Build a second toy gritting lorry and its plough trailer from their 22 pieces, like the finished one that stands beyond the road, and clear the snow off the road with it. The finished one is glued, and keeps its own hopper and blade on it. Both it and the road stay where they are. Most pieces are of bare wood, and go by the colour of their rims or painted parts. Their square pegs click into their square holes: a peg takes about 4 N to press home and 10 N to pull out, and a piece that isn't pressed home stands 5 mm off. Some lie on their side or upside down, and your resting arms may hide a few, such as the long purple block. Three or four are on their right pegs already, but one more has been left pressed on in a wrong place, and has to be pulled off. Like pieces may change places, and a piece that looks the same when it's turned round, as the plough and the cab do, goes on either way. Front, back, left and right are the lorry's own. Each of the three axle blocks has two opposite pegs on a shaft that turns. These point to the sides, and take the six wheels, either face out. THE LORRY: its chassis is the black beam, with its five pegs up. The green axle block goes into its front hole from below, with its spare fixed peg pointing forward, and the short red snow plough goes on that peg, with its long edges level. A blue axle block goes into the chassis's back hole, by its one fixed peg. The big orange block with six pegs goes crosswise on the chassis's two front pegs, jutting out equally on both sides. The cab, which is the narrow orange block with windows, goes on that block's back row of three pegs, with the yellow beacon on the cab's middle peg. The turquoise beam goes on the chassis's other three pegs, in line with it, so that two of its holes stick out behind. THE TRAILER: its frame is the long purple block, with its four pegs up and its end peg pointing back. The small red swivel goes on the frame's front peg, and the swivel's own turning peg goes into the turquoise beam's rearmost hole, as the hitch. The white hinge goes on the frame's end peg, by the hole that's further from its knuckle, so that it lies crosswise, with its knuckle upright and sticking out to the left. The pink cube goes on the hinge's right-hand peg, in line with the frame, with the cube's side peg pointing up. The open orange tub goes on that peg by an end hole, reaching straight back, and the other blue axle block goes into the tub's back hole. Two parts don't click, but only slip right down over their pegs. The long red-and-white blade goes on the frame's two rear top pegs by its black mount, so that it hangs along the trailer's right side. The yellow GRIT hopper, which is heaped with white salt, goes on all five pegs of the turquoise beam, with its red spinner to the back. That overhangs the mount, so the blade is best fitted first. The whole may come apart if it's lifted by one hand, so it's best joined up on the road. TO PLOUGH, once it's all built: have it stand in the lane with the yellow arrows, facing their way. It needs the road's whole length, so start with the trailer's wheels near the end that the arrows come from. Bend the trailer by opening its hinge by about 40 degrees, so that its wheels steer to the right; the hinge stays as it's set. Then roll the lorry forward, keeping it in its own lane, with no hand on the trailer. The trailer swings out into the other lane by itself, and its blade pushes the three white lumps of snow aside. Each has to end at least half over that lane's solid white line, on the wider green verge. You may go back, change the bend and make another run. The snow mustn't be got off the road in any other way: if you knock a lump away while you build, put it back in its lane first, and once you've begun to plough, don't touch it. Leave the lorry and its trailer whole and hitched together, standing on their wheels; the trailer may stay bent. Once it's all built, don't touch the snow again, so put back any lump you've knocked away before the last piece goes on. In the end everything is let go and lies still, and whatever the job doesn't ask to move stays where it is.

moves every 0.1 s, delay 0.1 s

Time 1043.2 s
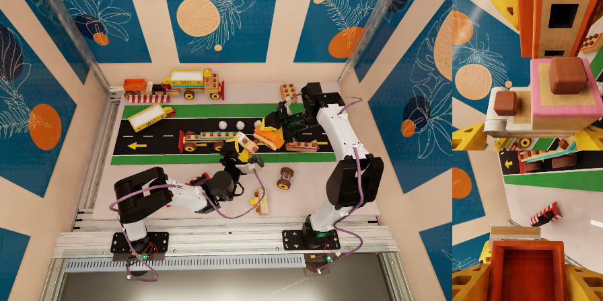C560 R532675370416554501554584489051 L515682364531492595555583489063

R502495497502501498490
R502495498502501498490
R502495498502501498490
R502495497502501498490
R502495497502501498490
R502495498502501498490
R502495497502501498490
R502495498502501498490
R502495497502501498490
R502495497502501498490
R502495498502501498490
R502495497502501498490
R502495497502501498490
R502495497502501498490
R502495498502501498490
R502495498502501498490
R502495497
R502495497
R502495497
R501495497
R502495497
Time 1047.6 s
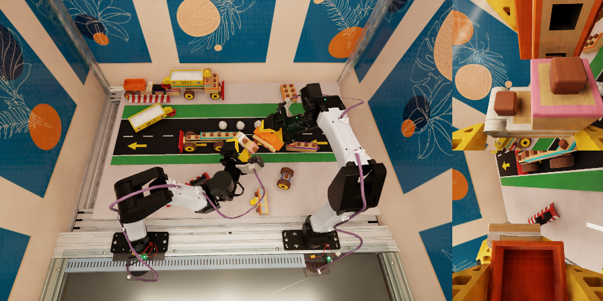C560 R531675368418556504556582489051 L515682364531492595555583489063

R497499498
R496500497
R497500497
R497500497
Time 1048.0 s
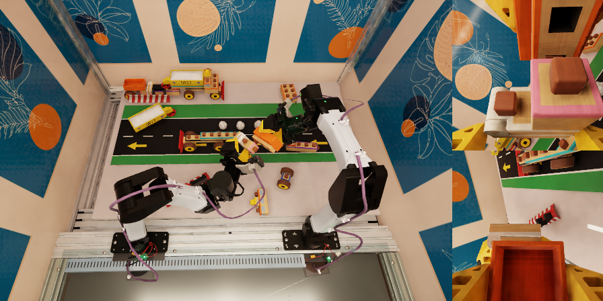C560 R531675368418556505556582489051 L515682364531492595555583489063

R497501497
R497501497
R497501497
R497500497
R497500497
R497500497
R497496495
R496492493499498502490
R496490493499498502490
R496489493499498503490
R502494494498500501490
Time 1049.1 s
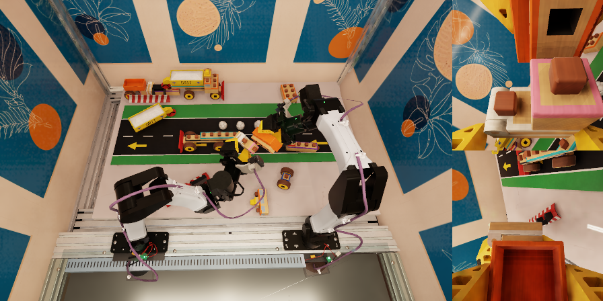C560 R530675367418556504556582490051 L514682364530492595556582490063

R507499495
R507504498499501499490
R507509500
R504508504
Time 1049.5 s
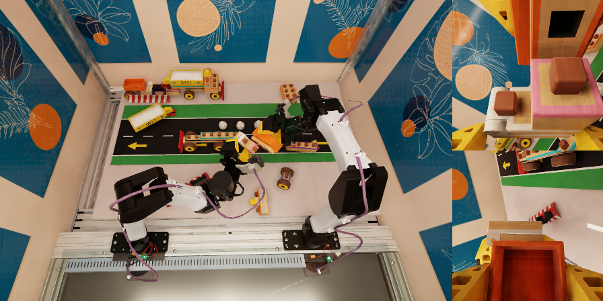C560 R530675367418556505556582490051 L515682364531492595555583489063

R501507507500500499490
R498501507501500500490
R497498508
R497494506500500501490
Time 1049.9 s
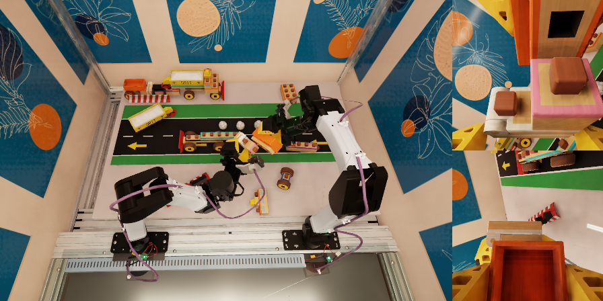C560 R530676367418556505556582490051 L515682364531492595555583489063

R496491503500499502490
R499491501
R501491498
R503495498499500501490
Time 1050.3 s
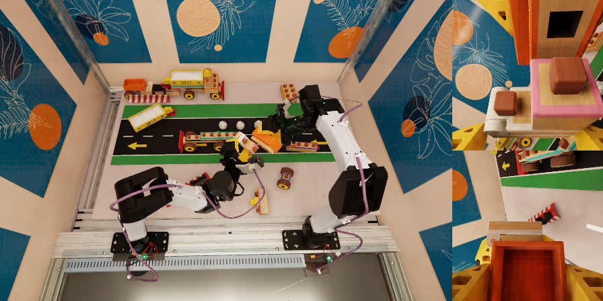C560 R530676367418557505556582490051 L514682364530492595555583489063

R504498498
R505500500
R505502501499500500490
R503502503
R501502504500500500490
R500500504
R500498505500500501490
R500497503
R500496502
R501497502
R502498501
R501499500
R500499500
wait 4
R498501496498500502490 L500498500
R495503493497499502490 L501496500500501499490
R494503490495498503490 L501494500501501497490
R492502487494497503490 L502490500502502496490
R491502484492497503490 L503486500502502494490
R490502481490496504490 L503483501503502493490
